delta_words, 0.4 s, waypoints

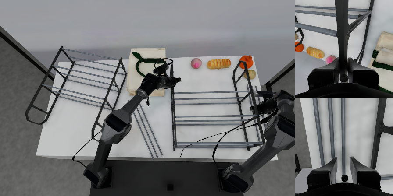R 553 1037 322, -6 100 1, -100 -6 2, 25. L 72 905 460, 45 82 35, -88 47 3, 13. Camera 1084, -7 92 38, 100 8 0

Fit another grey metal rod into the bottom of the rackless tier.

R left 2 down 35 near 1 tipaway 0 L close 13
